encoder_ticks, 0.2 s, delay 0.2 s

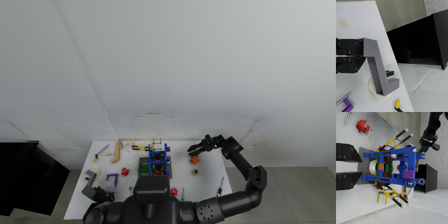R joints -100 -81 112 -93 -57 -10 78, 406 -258 215, -11 81 -57, 99 14 0, 20. L joints 65 22 21 -156 68 7 79, 182 458 78, 29 65 -70, 90 -43 -2, 3. Camera -91 -56 1232, 67 -3 -74, -2 -100 2
915,1126,3326,986,1395,1932,2934,20,2793,2303,2287,269,2823,2129,2948,3

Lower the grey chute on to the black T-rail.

915,1126,3326,986,1395,1932,2934,21,2874,2379,2400,214,2888,2236,2882,0
